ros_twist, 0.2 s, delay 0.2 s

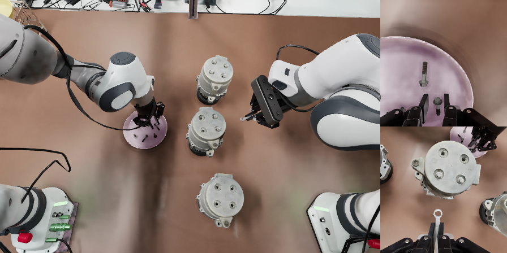R 280 -179 230, 2 37 -93, 93 33 15, 7. L 336 163 17, -16 -13 -98, 63 -78 0, 27. Camera -2 20 838, 37 -1 -93, 2 -100 2

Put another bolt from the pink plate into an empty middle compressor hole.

right_twist: {linear: {x: 0.000, y: 0.000, z: 0.000}, angular: {x: 0.00, y: 0.00, z: 0.00}}
right_gripper: {position: 0.000}
left_twist: {linear: {x: 0.000, y: 0.000, z: 0.000}, angular: {x: 0.00, y: 0.00, z: 0.00}}
left_gripper: {position: 0.025}
